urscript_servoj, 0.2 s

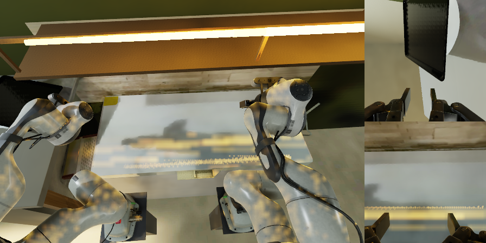R joints -6 -64 -7 -161 -1 125 -10, 350 -367 404, 48 1 -88, -1 -100 -2, 88. L joints 143 69 -134 -161 106 82 -11, 331 640 404, 18 89 -43, -12 -41 -90, 34. Camera -172 -8 1152, 52 -3 -85, -6 -100 0
servoj([-0.1021, -1.1123, -0.1300, -2.8125, -0.0129, 2.1795, -0.1690]) # right
rq_move(0) # right
servoj([2.4881, 1.1984, -2.3344, -2.8180, 1.8465, 1.4272, -0.1868]) # left
rq_move(157) # left

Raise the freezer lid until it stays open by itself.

servoj([2.5218, 1.3287, -2.3997, -2.7938, 1.7307, 1.4144, -0.0678]) # left
rq_move(156) # left
